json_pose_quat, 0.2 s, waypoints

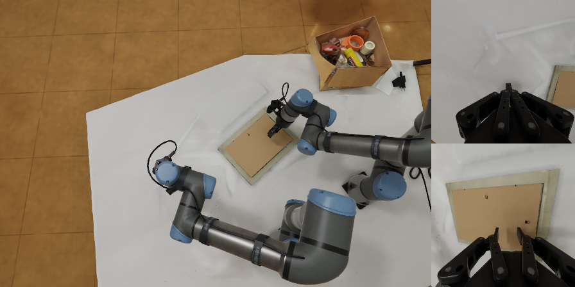R 471 -26 72, -5 26 -96, 17 -95 -27, 46. L 474 489 192, -1 0 -100, 25 -97 0, 0. Camera 294 414 1265, 23 -13 -96, -53 -85 -1
{"right": {"position": [0.471, -0.026, 0.072], "rotation": [0.135, -0.987, -0.085, 0.012], "gripper": 0.046}, "left": {"position": [0.474, 0.489, 0.192], "rotation": [0.001, 0.992, 0.126, -0.003], "gripper": 0.000}}

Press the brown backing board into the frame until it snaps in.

{"right": {"position": [0.470, 0.032, 0.068], "rotation": [0.037, -0.996, -0.087, 0.000], "gripper": 0.045}, "left": {"position": [0.474, 0.489, 0.191], "rotation": [0.002, 0.992, 0.127, -0.003]}}
